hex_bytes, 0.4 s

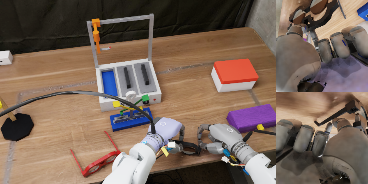R 224 852 431, -45 88 19, -16 13 -98, 5, tips -56 -154 225, -54 -165 226, -30 -142 132, -9 -144 128, 10 -152 121. L 151 804 393, 35 94 3, 10 -7 99, 8, tips -50 164 211, -51 182 214, -25 158 120, -4 160 116, 15 165 107. Camera 885, 0 79 61, 100 0 0

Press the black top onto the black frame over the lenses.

7FF7F97F37FC80480BF5A80080080080080080080080080080080080080080080081E7FE8317CC8187C8FFF800800800800800800800800800800800800800800800
